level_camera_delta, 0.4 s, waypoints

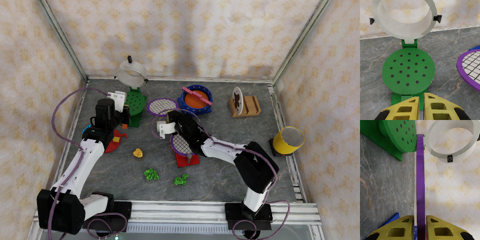R -36 824 507, -53 31 79, -1 -93 37, 6. L -227 768 504, 13 54 83, 99 1 -16, 0. Camera 995, 2 87 50, 100 -2 0

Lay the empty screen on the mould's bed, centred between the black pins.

R405521544525489492494 L500500500
